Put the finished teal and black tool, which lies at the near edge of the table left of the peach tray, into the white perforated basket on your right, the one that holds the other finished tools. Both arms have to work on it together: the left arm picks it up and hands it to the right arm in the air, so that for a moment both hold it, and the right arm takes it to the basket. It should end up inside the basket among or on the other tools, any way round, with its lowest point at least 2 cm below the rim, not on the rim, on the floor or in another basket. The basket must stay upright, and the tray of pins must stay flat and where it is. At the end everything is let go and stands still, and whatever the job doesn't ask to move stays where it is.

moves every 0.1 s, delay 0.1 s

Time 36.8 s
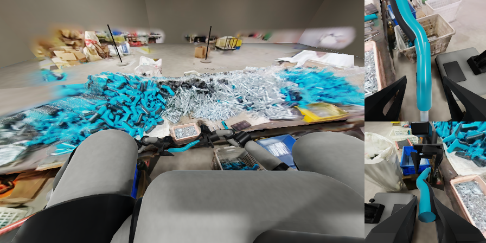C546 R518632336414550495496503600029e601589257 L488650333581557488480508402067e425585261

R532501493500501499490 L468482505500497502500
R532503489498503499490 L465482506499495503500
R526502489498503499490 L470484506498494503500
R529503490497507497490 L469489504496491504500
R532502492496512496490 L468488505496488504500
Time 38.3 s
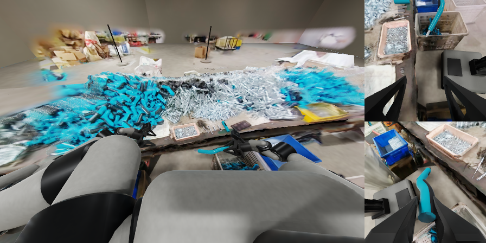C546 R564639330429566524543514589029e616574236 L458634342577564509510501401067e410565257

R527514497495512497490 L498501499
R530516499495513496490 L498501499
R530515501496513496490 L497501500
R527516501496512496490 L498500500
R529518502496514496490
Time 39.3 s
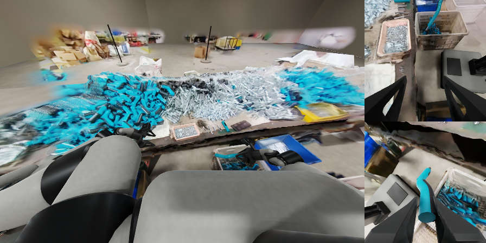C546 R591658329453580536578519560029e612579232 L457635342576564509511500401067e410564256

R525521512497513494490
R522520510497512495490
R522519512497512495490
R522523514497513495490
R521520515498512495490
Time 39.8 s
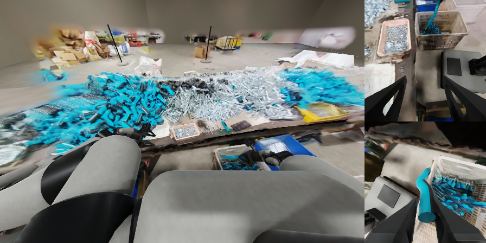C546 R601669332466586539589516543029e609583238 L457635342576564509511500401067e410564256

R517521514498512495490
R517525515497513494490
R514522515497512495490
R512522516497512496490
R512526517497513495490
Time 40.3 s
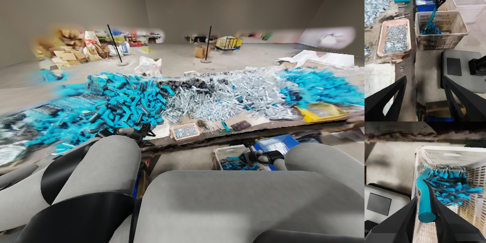C546 R609683336483591538597510520029e601591249 L457635342576564509511500401067e410564256

R511522517497511495490
R506524516497511496490
R508527518497513495490
R506523519498511495490
R501520522500507498490
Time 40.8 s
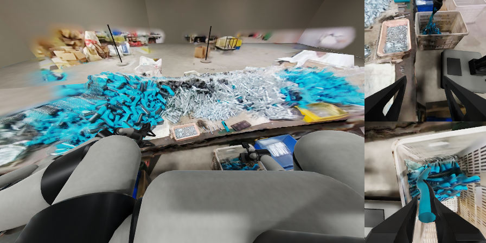C546 R615697340498595532600502500029e591595264 L457635342576564509511500401067e410564256

R500511519501503499490
R499513520501502500490
R499518520504502498490
R492520518501501501490 L500503500
R488525516502499501490e485531508 L500507498
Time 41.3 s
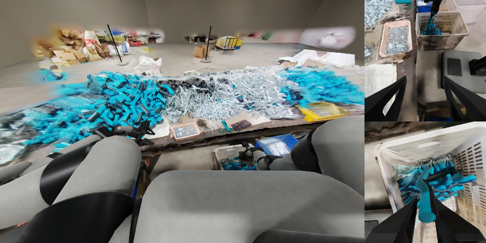C546 R617702347503594533600499493029e581590284 L457629342576564509511501401067e408559257

R500522508499499501490e490527508 L501505498
R499523511502499500490
R501517515501499501490 L501497501
R501522512502500499490 L501499499
R503518511499500500490 L502498499
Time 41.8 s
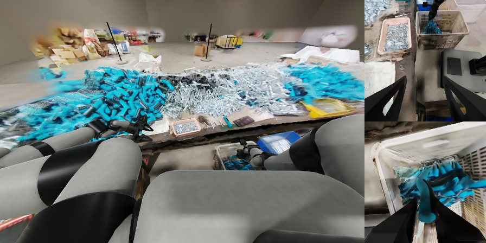C546 R617700349502595532600500493029e578590286 L456620342576564509512500401067e406547258

R503514507 L502497500
R502516509502499499490 L502496501
R502515510501499500490 L502495500
R501523507501500499490 L501495500
R502520508499500500490 L499497501
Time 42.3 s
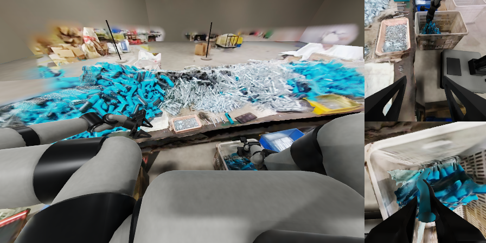C546 R617697352502595533600500493029e578588288 L457610341576564508511500401067e406533261

R501523509501500499490
R503517511500499499490 L500498500
R501514507 L499497501
R500518507501499499490 L500496500
R501515508500500500490 L500494499
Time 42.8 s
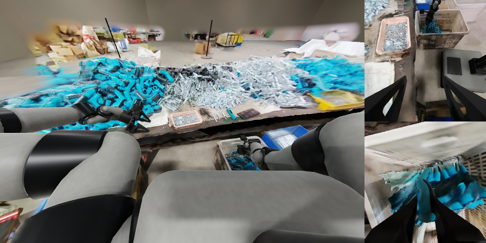C546 R618694355503595532600500493029e578587289 L457599342576564508511500401067e409521262

R500522507501500500490 L500495500
R501516509500500500490 L499498500
R500521509
R500521510 L500497499
R499516508 L500496500
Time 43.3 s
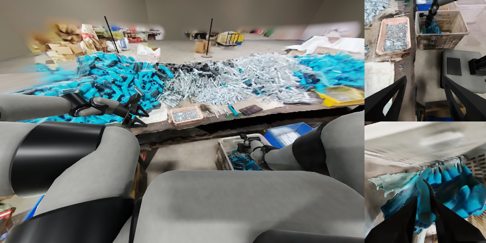C546 R618692357503595532600499492029e578585290 L457589342576564509511500401067e411512261

R500515507 L500498500
R501512508 L501497499
R501512507 L500495500
R500512504 L499497500
R499510503 L500498499
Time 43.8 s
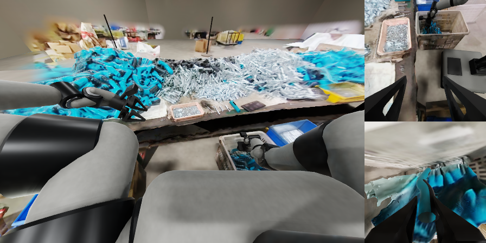C546 R618690359503595532600500492029e578584292 L457580342576564509511500401067e414505260

R500508504 L500497499
R500507505 L500496500
R499507506 L500497501
R499506505
R499504503
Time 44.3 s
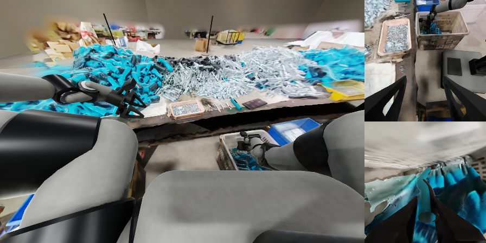C546 R618689360503595532600500492029e578584292 L457575342576564509511501401067e415502258

R499501503
R499499503
R500498503
R500498503
R500498502
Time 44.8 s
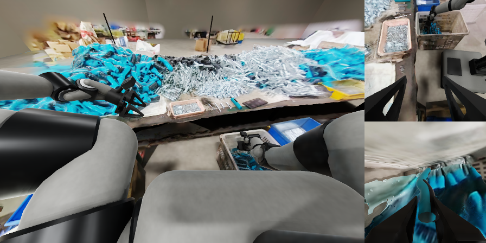C546 R618689360503595532600500492029e578584292 L457574342576564509511501401067e415501258

R500499502
hold
hold
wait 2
R500504500
R500507501
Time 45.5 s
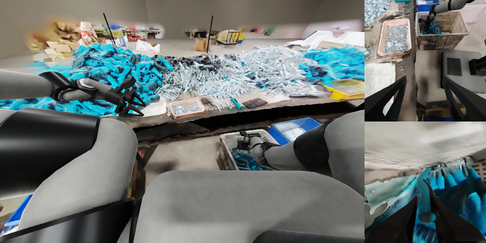C546 R618688361503595532600500493029e578584292 L457573342576564509511500401067e416501258

R500509501 L500502500
R500510501 L500503499
R500510501 L500502499
R500509501
R500509501
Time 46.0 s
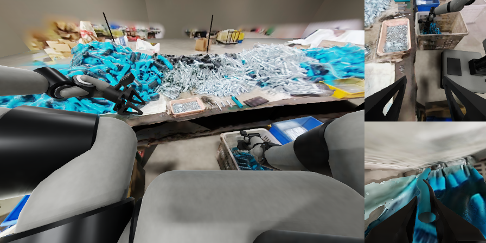C546 R618688361503595532600500493029e578584292 L457570342576564509511500401067e416499257

R500509501
R500510501
R499511501
R499511500
R499510500
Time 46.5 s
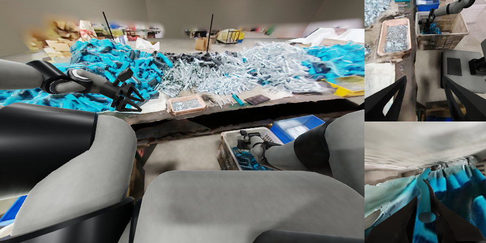C546 R618687361503595532600500493029e578583293 L457566342576564509511500401067e417497256

R499510501
R499510501
R499510501
R499510501
R499510501
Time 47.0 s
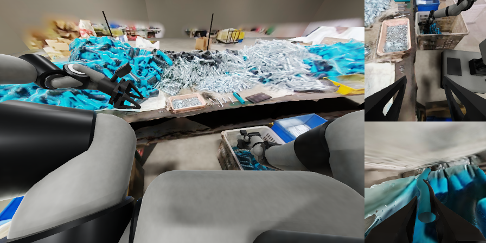C546 R618687362503595532600500493029e578583293 L457563342576564509511500401067e418496255

R499511500
R499511500
R500500500
R500500500
R501501497
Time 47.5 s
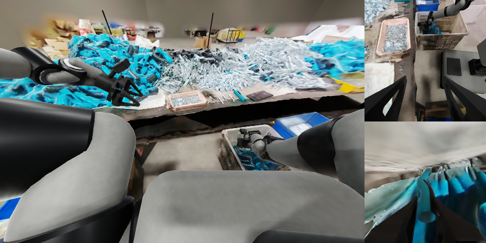C546 R616684364502595532600499494028e579579296 L457559341576564509511500401067e419494254

R503501500 L500498501
R502502499
R502502499e495522483
R502502500e495522483
R499503497
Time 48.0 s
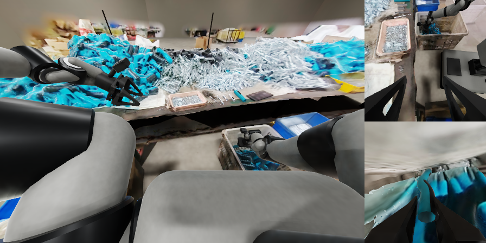C546 R619685364504594533600499493028e579580296 L457559341576564508511500401067e419494254

R497503497499500501522
R499501498499500500522
R499501498500500500521
R499502497500501501505
R500501498
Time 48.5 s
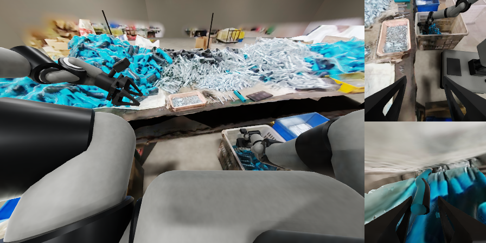C546 R618685364503594533600499493047e578582294 L457559341576564509511500401067e419494254

R499502496
R499501498
R500493500
R501490499
R501482497e513442534 L501497500
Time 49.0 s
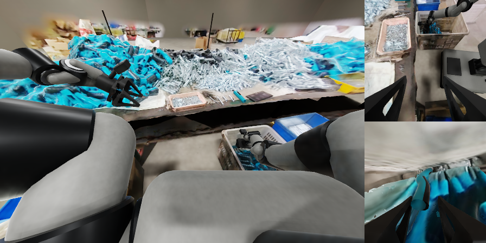C546 R617686363503594533600500493047e579578296 L457561342576565509512500401067e419495254

R502467494e518416545 L501497500e503501497
R505449493e517404542
R515428500503501496500e514409527 L499502499
R518430506500501498500e509428513
R511456505502501498500 L500498500
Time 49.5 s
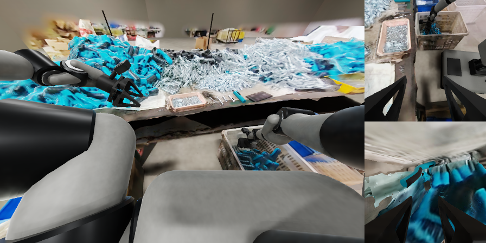C546 R615673358500596529600502493047e583556306 L457561342576564509511500401067e419495254

R505480498503500498500 L500497500
R501485488
R502479487498501500500
R502478493501501499500
R503484498503501498500
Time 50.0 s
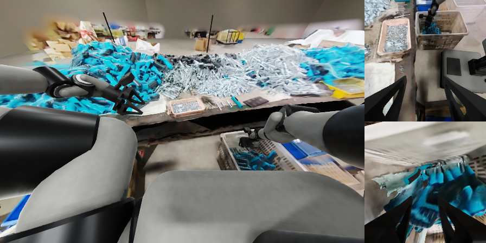C546 R616674357501595531600501494047e584555306 L457573341576564508511499401067e416501257

R504491500502500498500
R503499496 L500503501
R503500497 L500507500
R503498501 L500506500
R503498502 L500503500
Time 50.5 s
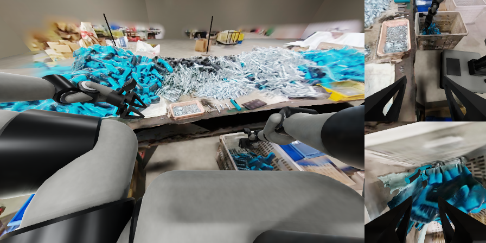C546 R616675357502595532600500494047e584555306 L457576341576564508511500401067e415502258

R503498501
R502498500
hold
hold
R501498501
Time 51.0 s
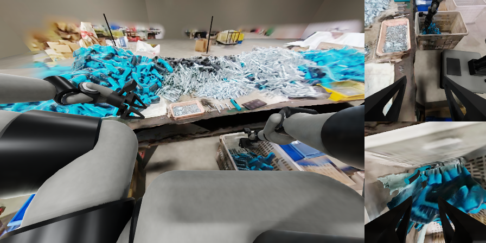C546 R617675357502595532600500494047e584555306 L457577341576564508511500401067e415502259

R501499501
hold
hold
hold
hold
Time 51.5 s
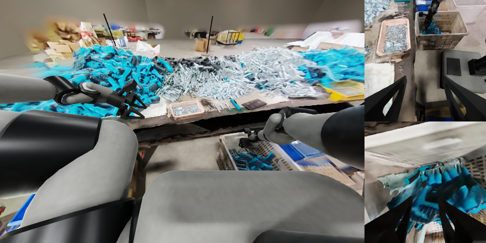C546 R617675357502595532600500494047e584555306 L457577341576564508511500401067e415502259

hold
hold
hold
hold
hold
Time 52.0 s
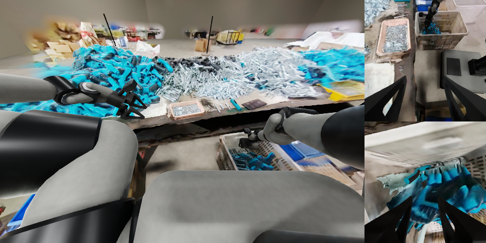C546 R617675357502595532600500494047e584555306 L457577341576564508511500401067e415502259

done
